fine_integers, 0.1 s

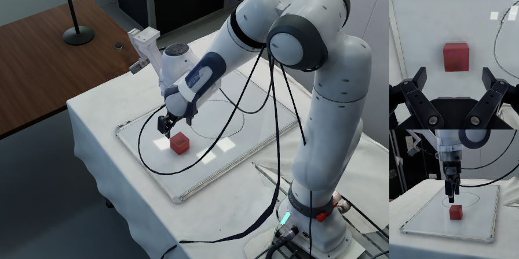R 456 130 110, 1 1 -100, 3 -100 -1, 88. Camera -286 639 1136, 52 -41 -75, -61 -79 0
45590,12995,10962,-31278,-503,-193,8777

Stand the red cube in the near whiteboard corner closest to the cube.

45912,12789,10546,-31409,-524,57,8789
